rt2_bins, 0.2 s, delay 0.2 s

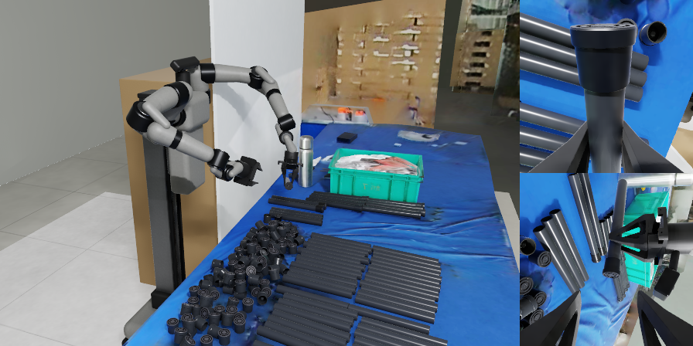R 344 -116 214, 30 82 -49, 18 45 87, 46. L 420 44 132, -1 -28 -96, -95 -28 10, 24. Camera 898 -1663 826, -31 89 -34, 94 33 0

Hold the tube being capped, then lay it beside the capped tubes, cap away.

0 128 128 128 129 128 129 119 136 130 122 133 135 156 227
